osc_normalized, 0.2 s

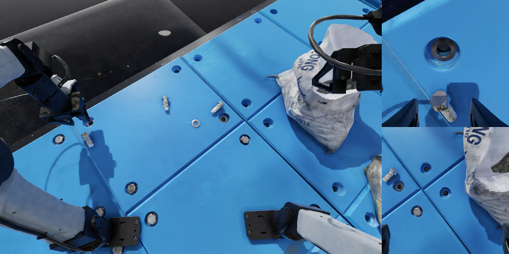R 272 -295 300, 46 2 -89, 0 -100 -2, 98. L 322 353 61, -8 -3 -100, 21 -98 1, 46. Camera 67 13 566, 40 -3 -92, -4 -100 2

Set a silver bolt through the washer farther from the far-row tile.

[0.000, 0.000, 0.000, 0.000, 0.000, 0.000, -1.00, -0.089, -0.005, -0.014, -0.014, 0.040, 0.240, 0.02]
